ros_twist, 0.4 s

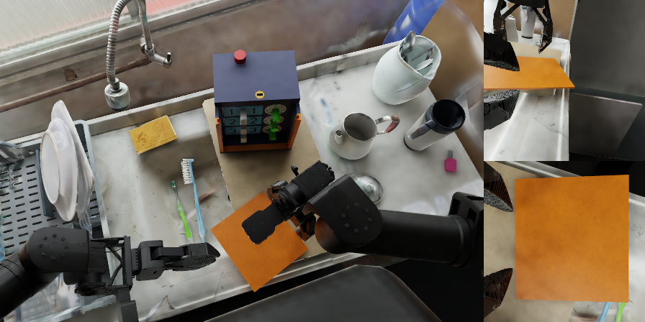R 280 -138 45, -1 2 -100, 94 33 0, 77. L 241 50 70, -15 -89 -43, -16 46 -88, 27. Camera 151 12 874, 33 -10 -94, -29 -96 0

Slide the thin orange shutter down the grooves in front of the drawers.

right_twist: {linear: {x: 0.007, y: -0.064, z: 0.070}, angular: {x: 1.01, y: -0.01, z: -0.41}}
right_gripper: {position: 0.066}
left_twist: {linear: {x: -0.002, y: -0.031, z: -0.035}, angular: {x: 0.00, y: 0.00, z: 0.00}}
left_gripper: {position: 0.028}
